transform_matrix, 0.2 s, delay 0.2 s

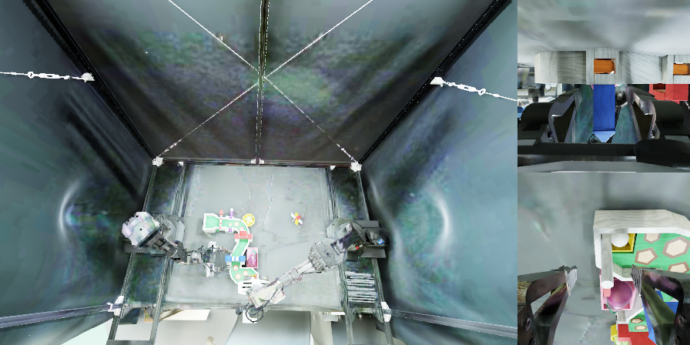R -196 -9 71, 32 -1 -95, 1 100 -1, 50. L -118 127 59, 2 -93 -36, 100 3 0, 55. Camera -234 9 1226, 45 -1 -90, 2 -100 2
right matrix: -0.948 0.006 0.319 -0.196 0.003 1.000 -0.010 -0.009 -0.319 -0.008 -0.948 0.071; gripper: 0.050
left matrix: -0.012 1.000 0.022 -0.118 0.357 0.025 -0.934 0.127 -0.934 -0.004 -0.357 0.059; gripper: 0.055

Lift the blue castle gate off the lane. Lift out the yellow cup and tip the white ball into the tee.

right matrix: -0.956 0.006 0.293 -0.199 0.013 1.000 0.022 -0.005 -0.293 0.025 -0.956 0.092
left matrix: -0.013 1.000 0.024 -0.119 0.348 0.027 -0.937 0.126 -0.937 -0.004 -0.349 0.062; gripper: 0.054
